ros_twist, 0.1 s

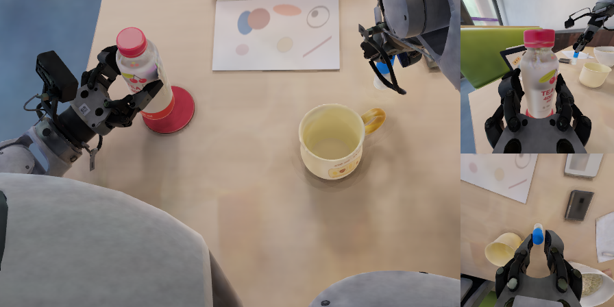R 486 -290 124, 32 11 -94, 34 -94 0, 23. L 452 67 147, 66 -73 15, -74 -68 -4, 65. Camera -5 -200 867, 40 16 -90, 6 -99 -14

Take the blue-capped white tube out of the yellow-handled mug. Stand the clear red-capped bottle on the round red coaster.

right_twist: {linear: {x: 0.006, y: -0.001, z: -0.018}, angular: {x: -0.02, y: 0.00, z: -0.02}}
right_gripper: {position: 0.000}
left_twist: {linear: {x: 0.008, y: -0.002, z: -0.007}, angular: {x: -0.04, y: 0.02, z: 0.00}}
left_gripper: {position: 0.039}
